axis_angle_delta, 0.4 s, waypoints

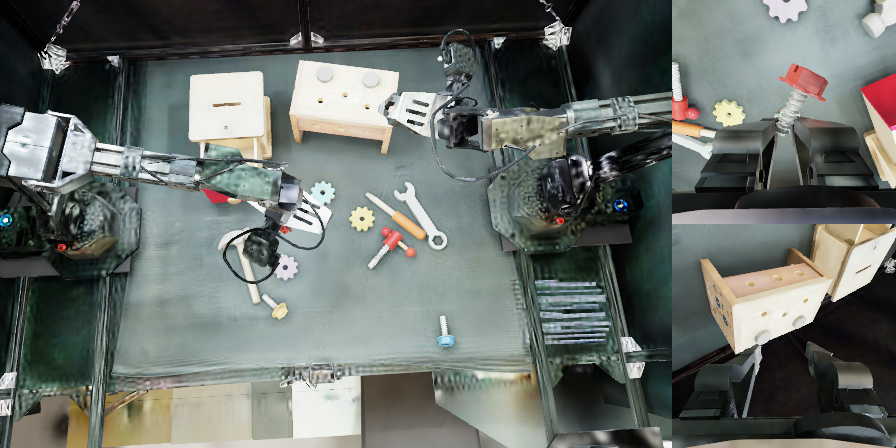R 122 -152 237, 58 47 -67, -3 83 56, 43. L -19 23 125, 12 -11 -99, 49 87 -4, 6. Camera -308 -23 995, 29 -2 -96, -6 -100 0

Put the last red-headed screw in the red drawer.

right position: 0.1 -0.1 -1.4; rotation: -0.98 0.01 -0.22 2.6; gripper: 4.3
left position: 10.9 13.0 0.6; rotation: 0.13 -0.02 0.99 26.7; gripper: 0.0
